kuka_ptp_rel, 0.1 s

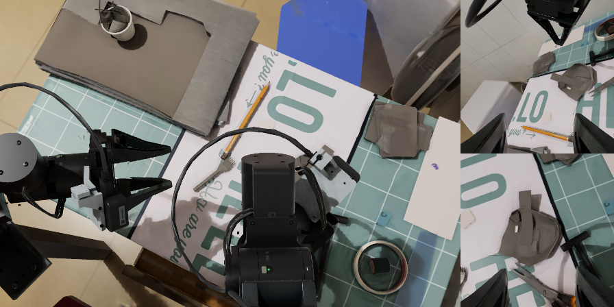R joints 44 111 93 -46 22 38, 380 -26 149, 56 2 -83, 2 -100 -1, 50. L joints -24 50 14 25 15 42, 271 143 185, 76 -62 -19, -58 -53 -62, 49. Camera 239 -16 826, 17 16 -97, 69 -73 0

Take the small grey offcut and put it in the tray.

R: PTP_REL {A1 -0.02, A2 0.08, A3 0.11, A4 -0.02, A5 -0.02, A6 -0.03}
R: GRIP(49.7)
L: GRIP(50.4)
